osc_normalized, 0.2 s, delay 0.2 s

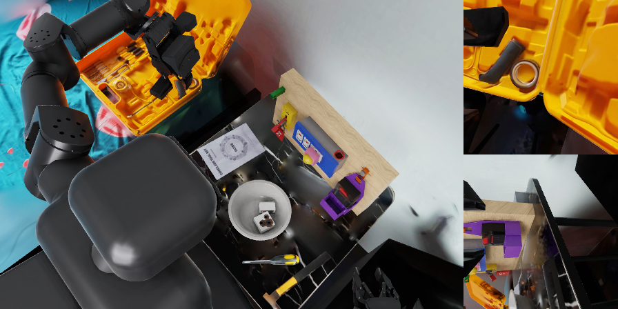R 383 -294 131, 59 69 -42, -76 65 -1, 42. L 408 478 95, 8 -7 -99, 26 -96 9, 75. Camera 33 -205 1086, 30 34 -89, 75 -66 0

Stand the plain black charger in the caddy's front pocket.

[0.000, 0.000, 0.000, 0.000, 0.000, 0.000, 0.20, -0.012, 0.103, -0.007, 0.032, 0.053, 0.018, -0.45]
